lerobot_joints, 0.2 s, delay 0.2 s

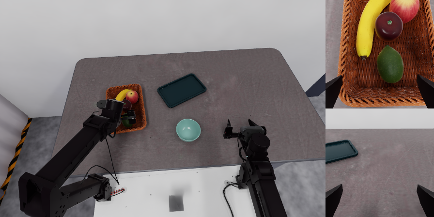R joints -4 4 0 -11 0 0, 237 -318 124, 96 -6 -26, -6 -100 1, 92. L joints -23 67 46 -34 -16 -23, 296 232 137, 60 3 -80, 9 -100 2, 92. Camera -130 49 862, 54 -3 -84, -8 -100 -2
{"right_j1.pos": -3.6, "right_j2.pos": 3.8, "right_j3.pos": 0.5, "right_j4.pos": -10.7, "right_j5.pos": -0.2, "right_j6.pos": 0.0, "right_grip.pos": 100, "left_j1.pos": -22.6, "left_j2.pos": 67.1, "left_j3.pos": 46.4, "left_j4.pos": -34.3, "left_j5.pos": -16.0, "left_j6.pos": -23.0, "left_grip.pos": 100}

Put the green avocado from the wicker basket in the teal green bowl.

{"right_j1.pos": -3.6, "right_j2.pos": 3.8, "right_j3.pos": 0.5, "right_j4.pos": -10.7, "right_j5.pos": -0.2, "right_j6.pos": 0.0, "right_grip.pos": 100, "left_j1.pos": -22.5, "left_j2.pos": 77.7, "left_j3.pos": 56.6, "left_j4.pos": -43.5, "left_j5.pos": -13.4, "left_j6.pos": -26.6, "left_grip.pos": 100}
